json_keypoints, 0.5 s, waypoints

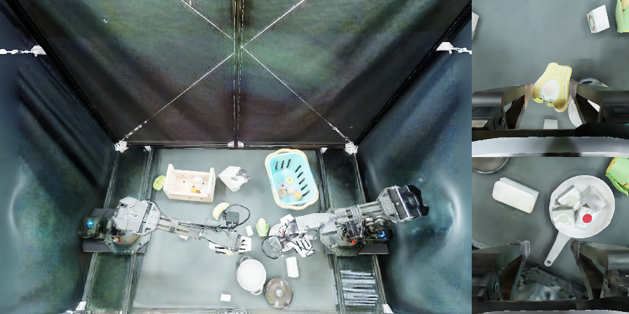R -63 -229 158, -7 -8 -99, 90 43 -10, 44. L -87 24 130, 6 5 -100, -4 -100 -5, 46. Camera -230 7 1225, 44 -1 -90, 1 -100 1
{"right": {"points": [-54.1, -218.9, 277.2, -91.5, -242.5, 161.2, -34.6, -215.0, 154.7]}, "left": {"points": [-94.4, 18.4, 249.2, -88.1, -8.8, 127.9, -85.6, 57.3, 131.3]}}

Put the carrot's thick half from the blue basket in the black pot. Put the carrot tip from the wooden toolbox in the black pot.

{"right": {"points": [78.0, -238.4, 292.2, 35.9, -273.3, 180.5, 86.2, -234.1, 168.2]}, "left": {"points": [-179.3, -52.7, 209.5, -183.9, -67.0, 89.9, -181.2, -44.6, 89.3]}}
